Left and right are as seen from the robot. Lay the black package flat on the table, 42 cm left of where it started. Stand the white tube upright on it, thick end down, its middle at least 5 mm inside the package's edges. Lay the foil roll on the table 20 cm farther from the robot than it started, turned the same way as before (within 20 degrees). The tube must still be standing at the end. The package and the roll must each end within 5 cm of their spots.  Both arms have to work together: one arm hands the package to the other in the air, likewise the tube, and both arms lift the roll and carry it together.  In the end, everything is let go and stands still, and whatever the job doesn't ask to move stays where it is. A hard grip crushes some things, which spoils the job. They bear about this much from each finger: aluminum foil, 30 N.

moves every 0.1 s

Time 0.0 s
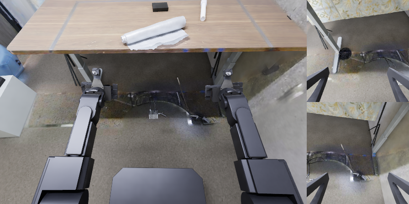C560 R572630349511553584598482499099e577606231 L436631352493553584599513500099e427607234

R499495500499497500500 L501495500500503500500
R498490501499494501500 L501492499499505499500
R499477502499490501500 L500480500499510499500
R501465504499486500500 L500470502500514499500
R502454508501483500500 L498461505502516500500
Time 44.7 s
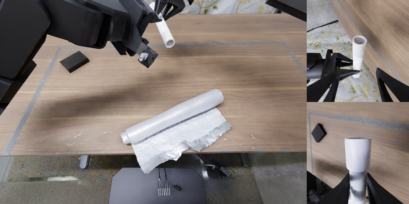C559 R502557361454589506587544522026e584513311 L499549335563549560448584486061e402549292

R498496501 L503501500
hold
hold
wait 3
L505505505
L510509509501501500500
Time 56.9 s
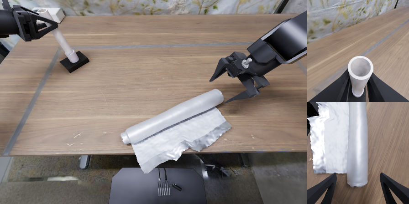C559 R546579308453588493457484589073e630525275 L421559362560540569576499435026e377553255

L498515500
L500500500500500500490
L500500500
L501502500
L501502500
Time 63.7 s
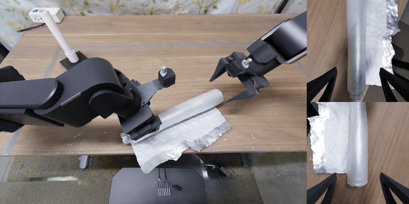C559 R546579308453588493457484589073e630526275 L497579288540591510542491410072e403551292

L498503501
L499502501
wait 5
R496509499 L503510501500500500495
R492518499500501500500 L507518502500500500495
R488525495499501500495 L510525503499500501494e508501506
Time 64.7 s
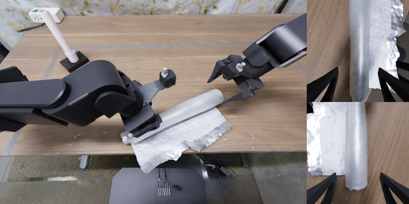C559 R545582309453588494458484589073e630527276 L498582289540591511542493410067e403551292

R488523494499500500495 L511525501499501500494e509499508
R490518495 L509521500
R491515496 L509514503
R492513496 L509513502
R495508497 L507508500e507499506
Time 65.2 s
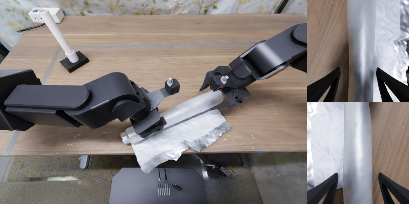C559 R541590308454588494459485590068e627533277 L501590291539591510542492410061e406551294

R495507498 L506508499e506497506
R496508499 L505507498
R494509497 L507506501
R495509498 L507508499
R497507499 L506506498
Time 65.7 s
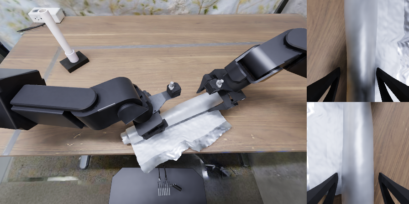C559 R539593307454588494458484589068e626535278 L502594291539592509542491410061e408551295

R497507498 L505505499
R498507500 L506504499e505500504
R497506499 L506504499e506500505
R498505500 L505503497
R499504500500501500495 L504500500500501500495
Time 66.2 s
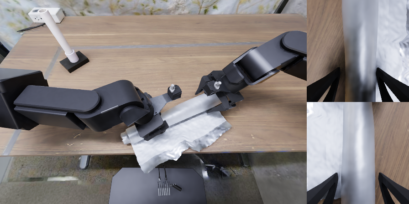C559 R538594307453588494458484589066e626536278 L503596291539592509542491410060e408551296

R500504500500501500495 L504500499500502500495
R500503499499500500494 L505500499500501499494
R500503499499500500494 L505500498500501499494
R500503500500500500494 L503501498500501499494
R499503500500500500494 L501501499500501500494
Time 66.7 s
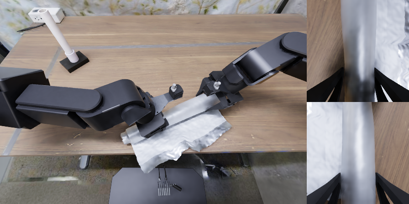C559 R538594307453588494459484590054e626536278 L504595291540591509541491409048e409550297

R499502500500500500494 L500502499499500500494
R499501500500500501494 L501501499500500500494
R500501500500500500494 L500501500500500500494
R501501500500500500494 L501501500500501499494
R500501500500500500494 L500501501500500500494
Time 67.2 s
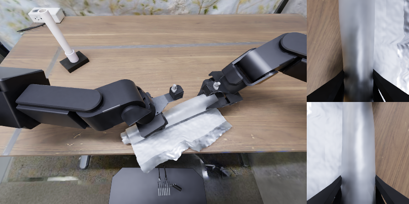C559 R538595307453588494459484590044e625537278 L504596290540591509540491409038e409550297

R501501501500500500494 L499501501500499500494
R500501500500500500495
hold
hold
R500501500500500500507 L500501500500500500507
hold
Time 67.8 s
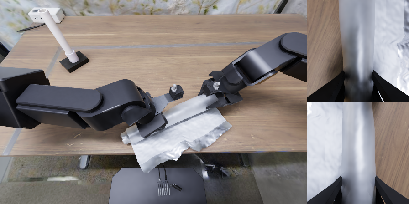C559 R538595307453588494459484590042e625536279 L504596290540591509540491409035e409550297

hold
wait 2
R500494501 L500494501
R500487502 L500487502
R500473509 L501473509
R501462516 L502461515
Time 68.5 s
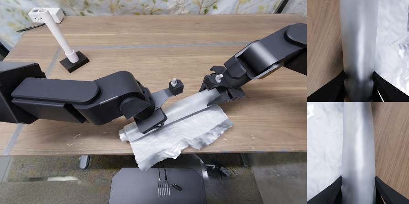C559 R537587308452587492459486590042e625533280 L503590292538592506541489409035e409547298

R502464529 L503461528503500498500
R502472537 L503467536503500498500
R499485543 L500481542e495472506
R498492543 L499488544e496475505
R497496536 L497493538
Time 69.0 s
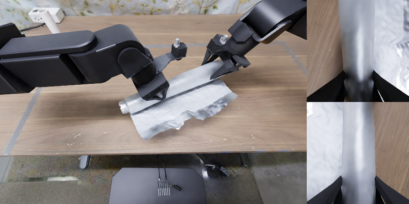C559 R538577324453588493458485590042e620525288 L504579307539592507540490409035e408535301

R497498536 L497499536
R498500539 L497500540
R497499539 L497499539
R498503538 L498503538
R499508539 L498508540
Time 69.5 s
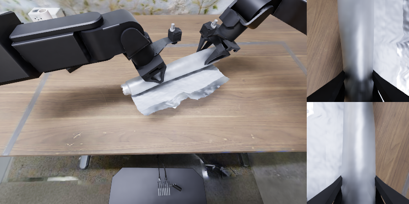C559 R538578341454589493457484589042e610527296 L504580324540591509540491409035e408533302

R499509533 L499509535
R499517527498503502500e481514511 L499517529
R500522523498503502500e482514509 L500520525
R499521519 L499522521
R499516510 L499516514
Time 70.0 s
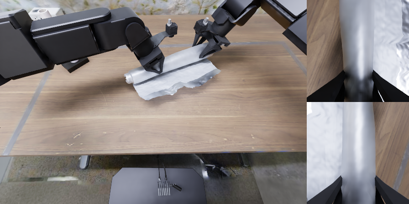C559 R538585354453588494458484589042e601533301 L503585337541591510541491409035e411533304

R499516505 L499516508
R501516505e497490504 L501516507
R499516503e497485505 L499517506
R504511501499499497500 L502514503
R504504504 L503510505
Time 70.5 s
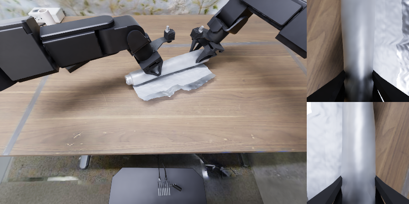C559 R537592355452588493460485590042e599532303 L503591339540591509541491409035e412535304

R501504504 L502509505
R500506503e497486504 L501510504
R499506502e496484505 L500511503
R502504501 L502510502
R502504500 L502507501
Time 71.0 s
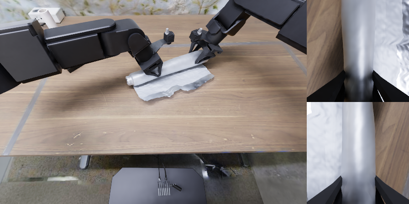C559 R537594357452588494460485590042e597528304 L503594340540591509541491409035e413536304

R501502500 L502506501
R501502500 L502504501
R502502500 L502504501
R501502500 L502504501
R501502500 L502504501
R501502499 L502503500
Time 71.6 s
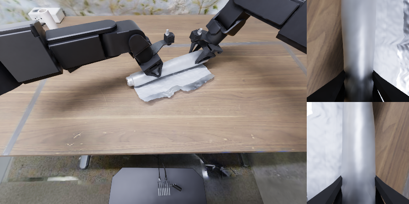C559 R537594357452588494460485590042e597527304 L503595341540591510541491409035e413537304

L501502500
L501501499
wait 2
R499501500500499500531 L501501500500501500532
R500501500500500500531 L501501500500501500532
R499500501501500500518 L499501501500500500519
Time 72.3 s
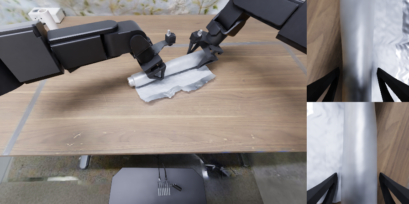C559 R538595356454588493459486590071e597527304 L504595340540591509540491409064e414537304

R497498501 L497501501
L497501501
L498501501
L498502501
R502495501 L496496500
R505490502 L494490499
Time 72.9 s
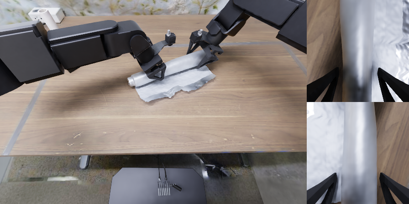C559 R538595356454588493459486590072e598526304 L504595340540591509540491409066e413536304

R511476501 L489477495
R518466501 L485464492
R521459496e523467490 L486453489
R523458490e526464486 L489452482
R527465485502500497500 L492458474
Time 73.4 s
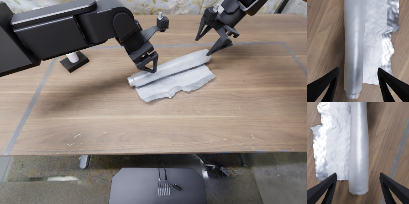C559 R543576354452587494459484590072e603514302 L496579335539592508542491410066e405530301

R519470479 L494460473
R514481483 L496470479
R512487489e510476490 L498479485
R508495493e505482494 L499490491
R510500495 L499495495
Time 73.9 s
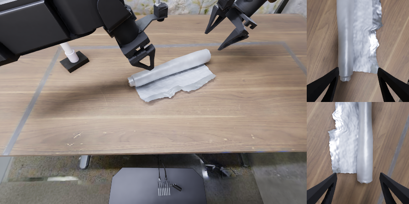C559 R546567349453588494458484589072e608505297 L495569329539591509541491409066e401525299

R507503496 L499496498
R506503497 L499496498
R506503497 L499496498
R507503497 L499497498
R505503498 L499498499
R501502499
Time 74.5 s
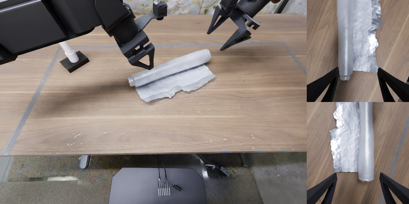C559 R548567348453588494459484590072e610505296 L494568328540591509540491409066e401525298

R500502499
R500502499
hold
hold
hold
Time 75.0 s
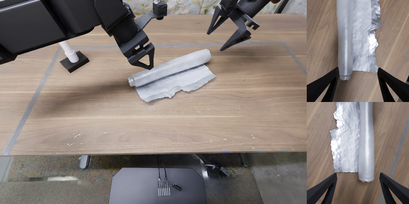C559 R548567348453588494459484590072e610505296 L494568328540591509540491409066e401525298

hold
hold
hold
hold
hold
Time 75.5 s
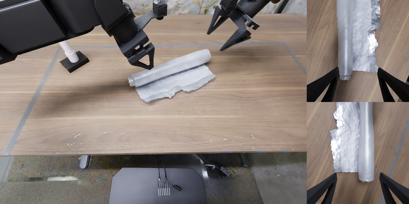C559 R548567348453588494459484590072e610505296 L494568328540591509540491409066e401525298

hold
hold
hold
hold
hold
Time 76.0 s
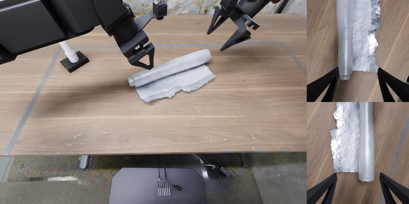C559 R548567348453588494459484590072e610505296 L494568328540591509540491409066e401525298

done
